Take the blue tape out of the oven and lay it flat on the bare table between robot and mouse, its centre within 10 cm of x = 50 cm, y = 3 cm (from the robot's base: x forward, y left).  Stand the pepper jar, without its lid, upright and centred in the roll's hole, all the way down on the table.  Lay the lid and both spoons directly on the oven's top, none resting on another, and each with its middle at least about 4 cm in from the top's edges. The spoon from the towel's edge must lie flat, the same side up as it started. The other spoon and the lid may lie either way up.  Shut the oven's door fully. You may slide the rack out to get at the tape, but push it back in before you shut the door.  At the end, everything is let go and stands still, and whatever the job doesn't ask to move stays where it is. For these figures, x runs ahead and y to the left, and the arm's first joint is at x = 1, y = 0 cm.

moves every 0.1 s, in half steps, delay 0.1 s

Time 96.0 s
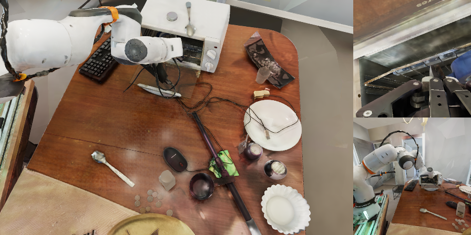C563 R504687425539567563427481566000e395591333

R511534512
R511530512
R510524510
R508522509
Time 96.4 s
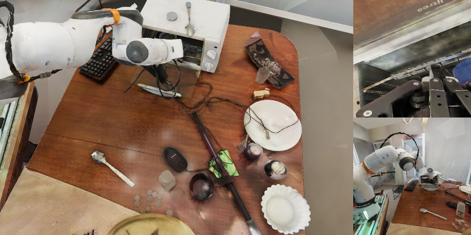C563 R504688426539567563427480566000e395593333

R507520507
R507520507
R507520507
R505520507
R505520507
R505520507
R505520507
R505520507
R505518505
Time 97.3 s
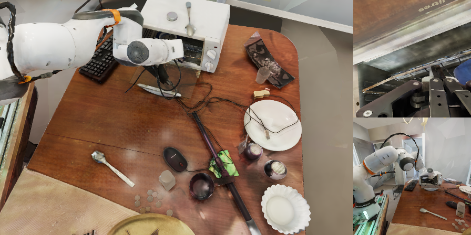C563 R505689427539567563427481565000e396594334

R503516504
R502516502
R502516502
R496516480
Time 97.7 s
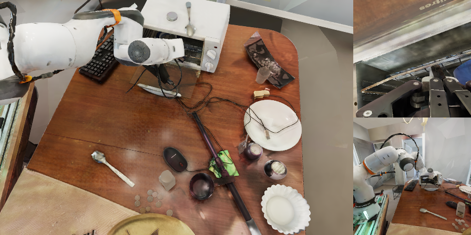C563 R505689427538567563426481565000e396594333

R490516461
R484516440
R478516419
R473516403
R472516395
R477516411494502499500
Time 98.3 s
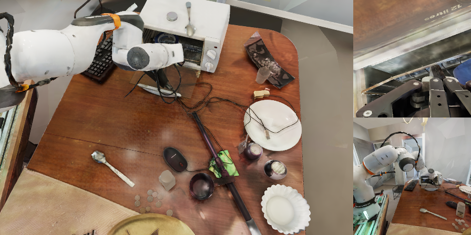C563 R502689420537566565426478564000e396593327

R478516417492502500500
R479516423491502498500
R482516426491502498500
R483516432493502497500
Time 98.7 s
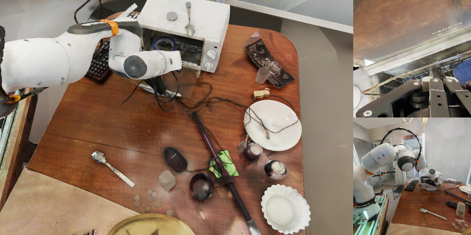C563 R500689413536567565426478564000e395590320

R484516438493502497500
R485516442493502497500
R487516445493504497500
R488516447493504497500
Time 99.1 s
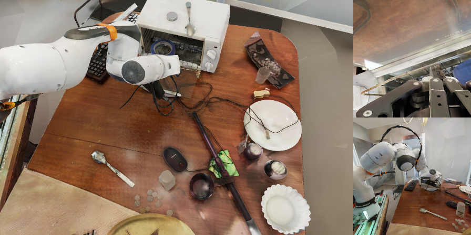C563 R499689409536567565426477563000e394589316

R488516447493504495500
R488516447491504496500
R489516453491502496500
R490516459491502498500
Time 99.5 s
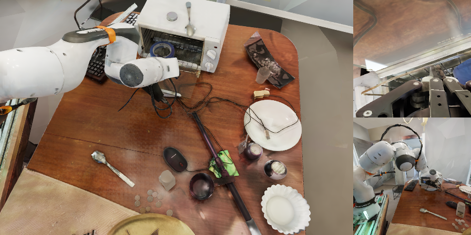C563 R498689406536567565426478564000e394589314

R493516463493502497500
R493516465493502497500
R494516467493502497500
R494516467493502497500
R494516467493502497500
R494516467493502497500
R495500476493502497500
R497484484493502497500
R498466492493502497500
R500450500493502497500
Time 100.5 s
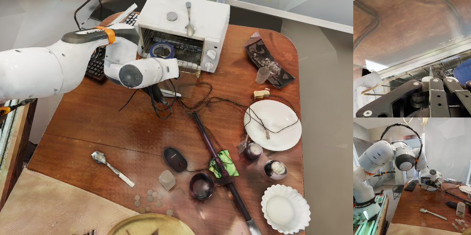C563 R498688406536567565426478564000e393588314

R495426493491502498500
R487410486492500500500
R475420486482488501514
R465434488474476503514
